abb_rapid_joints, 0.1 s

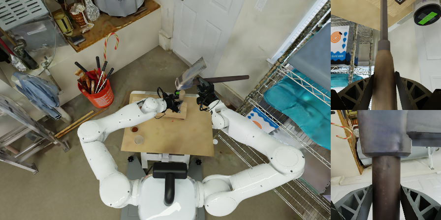R joints 54 -35 -68 -116 30 7 -28, 570 -153 411, 89 45 -2, 8 -12 99, 32. L joints 5 -52 6 -96 92 -19 -4, 545 -78 242, 51 -72 -46, 82 58 0, 30. Camera -31 25 1220, 45 -1 -89, 3 -100 2
T_ROB_R: MoveAbsJ [54.4,-34.6,-68.2,-116.0,30.0,6.8,-27.6], vmax, fine, tool0;
T_ROB_R: g_MoveTo 32.5;
T_ROB_L: MoveAbsJ [4.7,-51.9,6.3,-95.7,92.5,-18.7,-3.7], vmax, fine, tool0;
T_ROB_L: g_MoveTo 30.2;

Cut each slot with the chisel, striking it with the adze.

T_ROB_R: MoveAbsJ [49.9,-33.8,-66.3,-115.6,32.9,4.4,-31.1], vmax, fine, tool0;
T_ROB_R: g_MoveTo 0.0;
T_ROB_L: MoveAbsJ [5.9,-52.6,7.1,-95.0,93.0,-18.0,-3.8], vmax, fine, tool0;
T_ROB_L: g_MoveTo 0.0;
